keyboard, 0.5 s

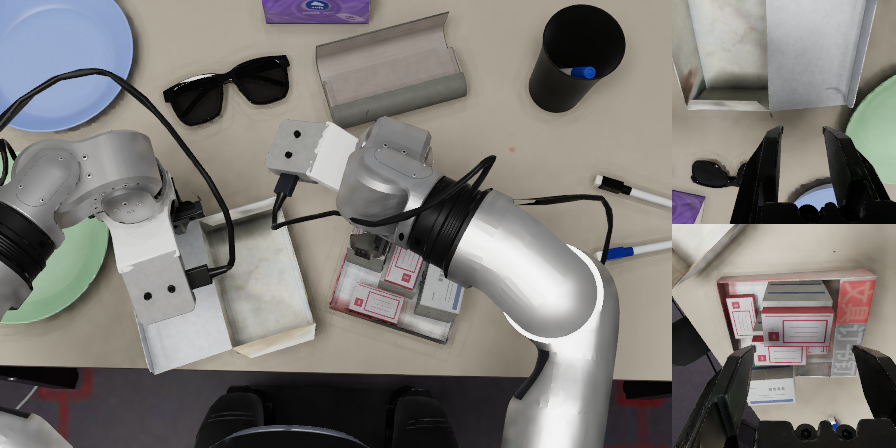R 41 789 204, 1 100 1, 34 -1 94, 65. L -163 778 187, 0 100 -1, -95 0 -30, 27. Camera 905, 0 97 24, 100 0 0

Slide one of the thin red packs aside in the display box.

R> f22 s1 x1 L> x1
